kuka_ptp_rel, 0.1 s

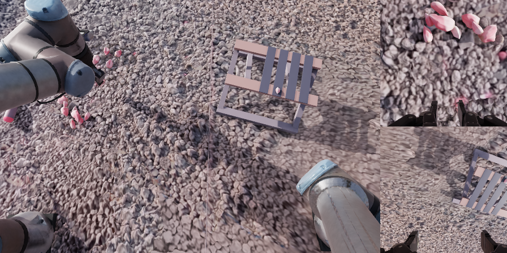R joints 44 -125 110 -94 -70 -42, 380 -539 418, 47 2 -88, -2 100 1, 88. L joints 58 -74 113 -129 -90 4, 511 308 69, 0 0 -100, 58 81 0, 31. Camera 66 -5 764, 34 -2 -94, -3 -100 1

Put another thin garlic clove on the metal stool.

R: GRIP(87.6)
L: PTP_REL {A1 -0.63, A2 -2.15, A3 2.71, A4 -0.59, A5 0.00, A6 0.63}
